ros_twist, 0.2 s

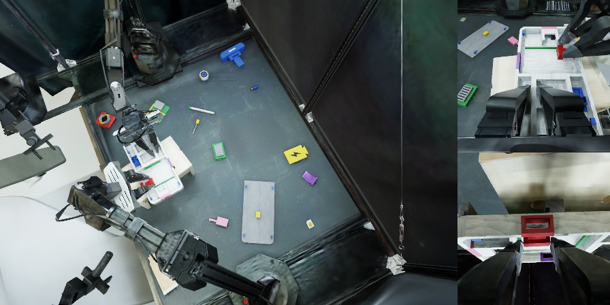R -175 -29 163, 59 3 -81, -7 100 -1, 23. L -123 54 161, 5 -82 -58, -100 -6 0, 7. Camera -40 -298 1037, 13 27 -95, 90 -44 0

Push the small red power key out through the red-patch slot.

right_twist: {linear: {x: -0.011, y: -0.002, z: -0.001}, angular: {x: 0.00, y: 0.00, z: 0.00}}
right_gripper: {position: 0.000}
left_twist: {linear: {x: 0.000, y: 0.000, z: 0.000}, angular: {x: 0.00, y: 0.00, z: 0.00}}
left_gripper: {position: 0.000}
